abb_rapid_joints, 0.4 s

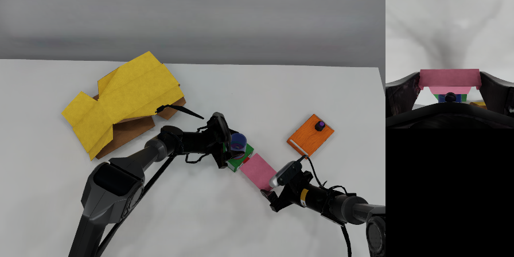R joints -2 110 -30 -61 -29 26, 316 -193 74, 46 44 -78, -67 74 2, 74. L joints -28 144 -93 87 -41 -55, 429 -87 92, 20 -85 -49, 97 23 -1, 55. Camera 37 43 1065, 41 0 -91, 2 -100 1
T_ROB_R: MoveAbsJ [-2.1,109.9,-29.9,-60.9,-28.6,25.7], vmax, fine, tool0;
T_ROB_R: g_MoveTo 73.6;
T_ROB_L: MoveAbsJ [-28.4,144.4,-93.3,86.8,-41.2,-55.0], vmax, fine, tool0;
T_ROB_L: g_MoveTo 54.9;

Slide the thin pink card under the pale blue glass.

T_ROB_R: MoveAbsJ [-6.0,108.3,-24.6,-63.8,-31.9,20.5], vmax, fine, tool0;
T_ROB_R: g_MoveTo 32.9;
T_ROB_L: MoveAbsJ [-28.3,144.4,-93.3,86.8,-41.4,-54.9], vmax, fine, tool0;
T_ROB_L: g_MoveTo 13.5;
